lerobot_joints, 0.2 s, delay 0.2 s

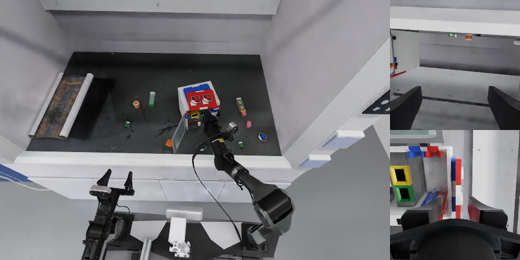R joints 35 95 -54 24 -38 72, 436 -63 184, 94 34 0, 0 0 100, 39. L joints -4 0 3 -1 8 -3, 187 282 90, 99 -8 -7, 7 100 -7, 86. Camera -86 -37 940, 51 2 -86, 6 -100 1
{"right_j1.pos": 35.4, "right_j2.pos": 95.2, "right_j3.pos": -53.7, "right_j4.pos": 23.6, "right_j5.pos": -37.9, "right_j6.pos": 72.2, "right_grip.pos": 46, "left_j1.pos": -3.6, "left_j2.pos": -0.3, "left_j3.pos": 2.7, "left_j4.pos": -0.9, "left_j5.pos": 7.7, "left_j6.pos": -3.1, "left_grip.pos": 100}

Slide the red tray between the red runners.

{"right_j1.pos": 34.9, "right_j2.pos": 96.7, "right_j3.pos": -56.5, "right_j4.pos": 23.5, "right_j5.pos": -36.8, "right_j6.pos": 71.9, "right_grip.pos": 46, "left_j1.pos": -3.6, "left_j2.pos": -0.3, "left_j3.pos": 2.7, "left_j4.pos": -0.9, "left_j5.pos": 7.7, "left_j6.pos": -3.1, "left_grip.pos": 100}
